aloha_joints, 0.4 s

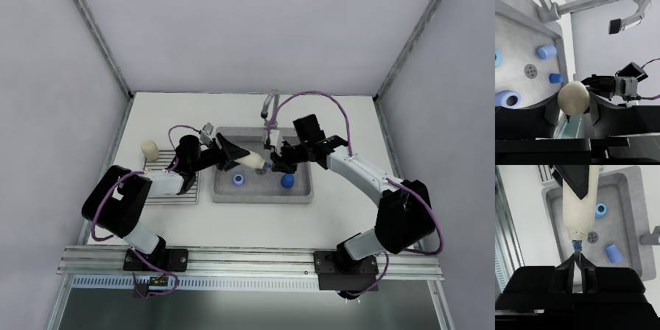R joints 27 85 61 -31 -35 -40, 280 -73 149, 16 72 -67, 98 -21 1, 11. L joints -25 90 33 45 34 -72, 310 31 170, 51 -84 -18, -7 -25 97, 52. Camera -169 15 931, 50 0 -86, 1 -100 1
[-0.428, 1.572, 0.578, 0.790, 0.585, -1.262, 0.57, 0.478, 1.485, 1.071, -0.539, -0.607, -0.690, 0.12]

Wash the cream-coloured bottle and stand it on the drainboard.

[-0.429, 1.572, 0.580, 0.786, 0.588, -1.262, 0.11, 0.441, 1.417, 1.003, -0.541, -0.612, -0.688, 0.00]
